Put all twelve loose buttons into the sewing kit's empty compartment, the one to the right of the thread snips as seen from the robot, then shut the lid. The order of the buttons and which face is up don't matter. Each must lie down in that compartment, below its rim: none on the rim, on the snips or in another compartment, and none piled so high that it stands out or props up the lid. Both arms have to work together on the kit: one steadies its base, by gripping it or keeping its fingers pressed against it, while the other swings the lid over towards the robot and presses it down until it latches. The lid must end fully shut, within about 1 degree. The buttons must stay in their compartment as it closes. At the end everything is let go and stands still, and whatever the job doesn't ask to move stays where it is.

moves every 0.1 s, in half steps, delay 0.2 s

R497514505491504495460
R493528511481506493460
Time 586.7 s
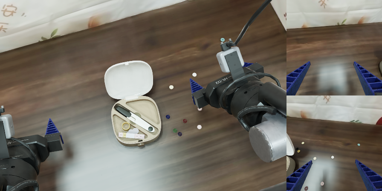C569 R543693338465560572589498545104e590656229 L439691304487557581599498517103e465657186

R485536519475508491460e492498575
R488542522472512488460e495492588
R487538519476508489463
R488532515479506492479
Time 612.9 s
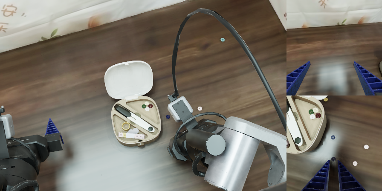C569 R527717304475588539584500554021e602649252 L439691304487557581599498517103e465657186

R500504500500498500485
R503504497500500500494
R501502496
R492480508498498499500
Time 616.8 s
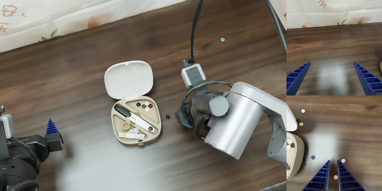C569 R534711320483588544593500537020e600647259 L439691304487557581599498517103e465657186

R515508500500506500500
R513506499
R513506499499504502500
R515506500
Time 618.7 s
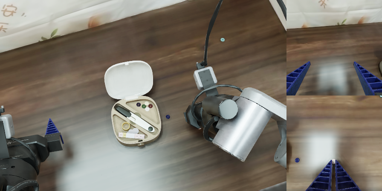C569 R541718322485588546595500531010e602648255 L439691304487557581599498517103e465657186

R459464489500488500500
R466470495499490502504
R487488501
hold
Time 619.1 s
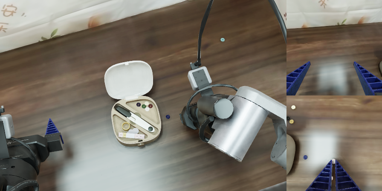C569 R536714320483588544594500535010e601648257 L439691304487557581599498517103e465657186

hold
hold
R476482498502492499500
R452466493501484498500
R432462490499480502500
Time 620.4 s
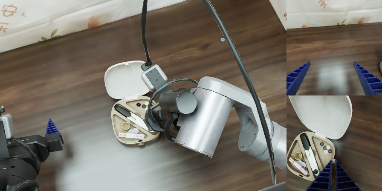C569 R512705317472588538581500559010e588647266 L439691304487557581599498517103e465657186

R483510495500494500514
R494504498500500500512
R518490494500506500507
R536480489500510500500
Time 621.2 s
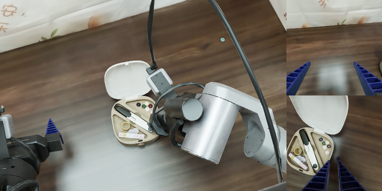C569 R518704314474588540583500555021e592647263 L439691304487557581599498517103e465657186

R552526483499514502500
R552528483500512500500
R532518488500508500500
R527514493500506500500
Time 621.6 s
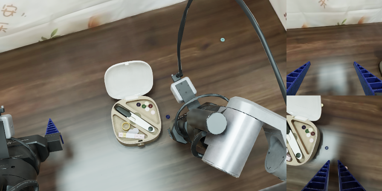C569 R529709311478588542588500547021e600649255 L439691304487557581599498517103e465657186

R525512492500506500500
R527514493500506500500
R518510494500504500500
R516508496500504500500
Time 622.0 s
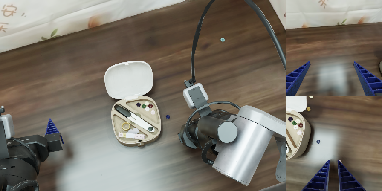C569 R535712309480588543590500543021e604649251 L439691304487557581599498517103e465657186

R511506497
R512508495500504500500
R511506497
R509506496
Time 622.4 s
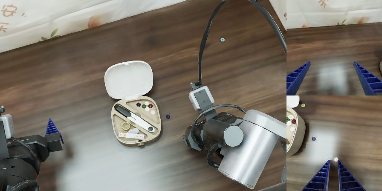C569 R538713308481588543591499541021e606648249 L439691304487557581599498517103e465657186

R509506496499502502500
R505504497
hold
hold
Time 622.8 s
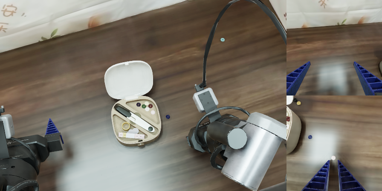C569 R540715308481588544592500540021e607648248 L439691304487557581599498517103e465657186

hold
R497510503
R495520505
R495518503
R498512501
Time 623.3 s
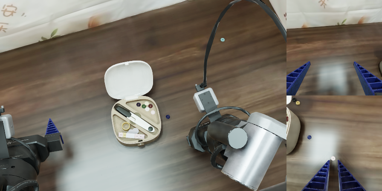C569 R540716308481588544592500539021e607648247 L439691304487557581599498517103e465657186

R498506499500500500486
R498504499501500498486
R499504498498500499493
R499502496
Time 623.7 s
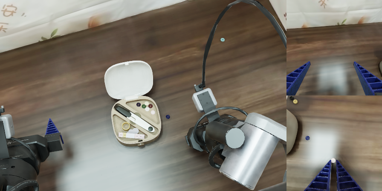C569 R540718309481588544592500539012e606649247 L439691304487557581599498517103e465657186

R481484503498496499500
R462466509501494498500
R468470512
R488490505
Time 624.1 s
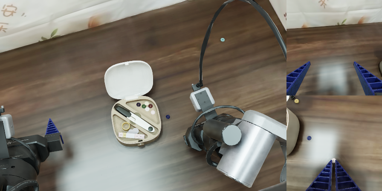C569 R538716309482589543592500540010e605649249 L439691304487557581599498517103e465657186

hold
hold
R475484508500494500500
R451470514500490500500
R435464520499488502500
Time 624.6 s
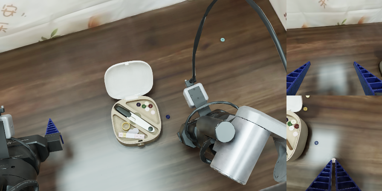C569 R534713310481588543591499542010e602649252 L439691304487557581599498517103e465657186

R435470518499488502500
R437470520500490500500
R458480511500494500500
R455486515500492500500
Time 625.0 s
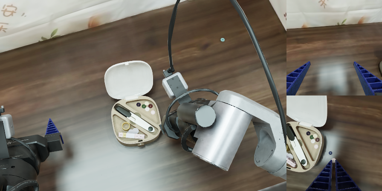C569 R522707314477588541587500549010e594649259 L439691304487557581599498517103e465657186

R442492515500488500500
R428486520502488501500
R458492511500492500500
R456502511500492500500
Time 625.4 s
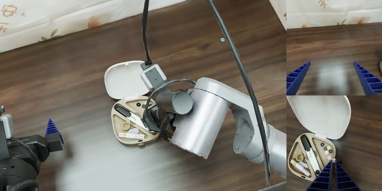C569 R511704317474588539584500555010e585648265 L439691304487557581599498517103e465657186

R442510515500490500500
R454506510500492500500
R476508506500496500500
R476512504500496500500e487488517
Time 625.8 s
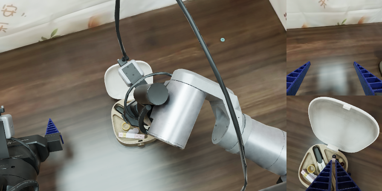C569 R501704320472588538580500560010e577646269 L439691304487557581599498517103e465657186

R483506502500496500512e495486519
R497502503500498500512
R520492501500494500508
R542482499501488502500
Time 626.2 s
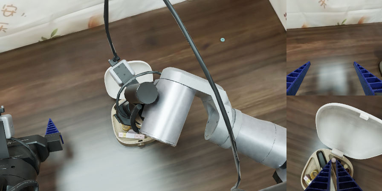C569 R497706320471588537578500562016e576644271 L439691304487557581599498517103e465657186

R561484498503484503500
R566490493503480503500
R562494492503482503500
R556508490503482505500
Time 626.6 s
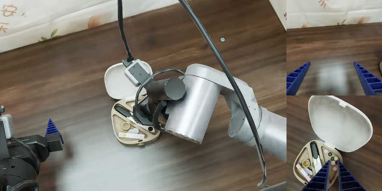C569 R507703320466587535572500570020e586644271 L439691304487557581599498517103e465657186

R547520486503480505500
R542522489501486502500
R522522489499490502500
R508524492501492502500
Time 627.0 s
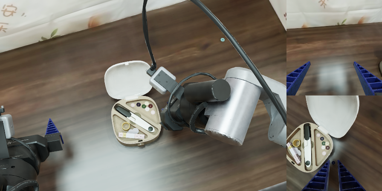C569 R518706318459586531561500579020e601642268 L439691304487557581599498517103e465657186

R505526491500494500500
R506522491500494500500
R503516495
R506516493500496500500
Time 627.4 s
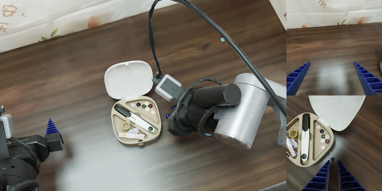C569 R520710316456585529556500583020e604641266 L439691304487557581599498517103e465657186

R504514493
R503514495500498500500
R503514495500496500500
R503510497
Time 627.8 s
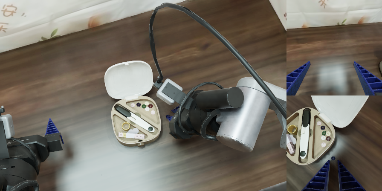C569 R520713315455585529554500584020e605642265 L439691304487557581599498517103e465657186

R503506497
R501502498
hold
hold
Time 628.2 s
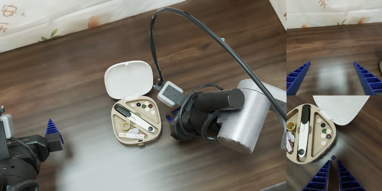C569 R521714315455585528553500585020e606642264 L439691304487557581599498517103e465657186

hold
R496512501
R491522504
R493518504
R497510503
R498504501500500500486
R500504500500500500486
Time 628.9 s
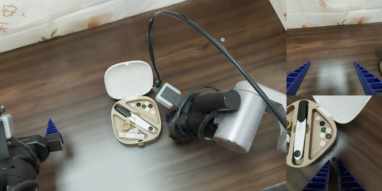C569 R520718315455585528553500585020e604643264 L439691304487557581599498517103e465657186

R501504498500500500493
R503504497
R501476504499508498500
R501450511497516497500
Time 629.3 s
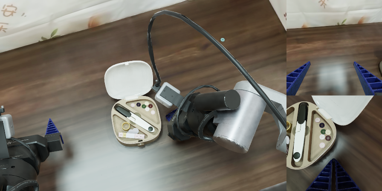C569 R519718316454584528553500585010e604643264 L439691304487557581599498517103e465657186

R492456514500510500490
R494484509
R498498501500500500504
hold
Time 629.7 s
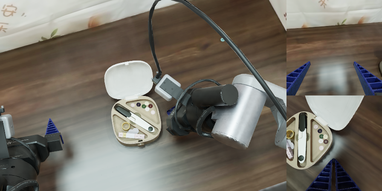C569 R520712317458586530559501581010e603642266 L439691304487557581599498517103e465657186

hold
R490474506500508500500
R481452509499516498500
R453452512501520498500
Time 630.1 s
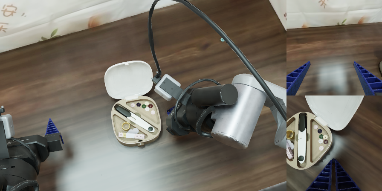C569 R520711317459586530560501580010e602642266 L439691304487557581599498517103e465657186

R435466510499522498500
R448482501498516499500
R451498504499514498500
R442512501497518495500
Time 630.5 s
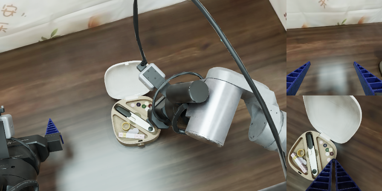C569 R510703318465587535571501571010e591644269 L439691304487557581599498517103e465657186

R447512498499514498500
R471514500499508498500
R491510502499504498514
R496502501500500500512
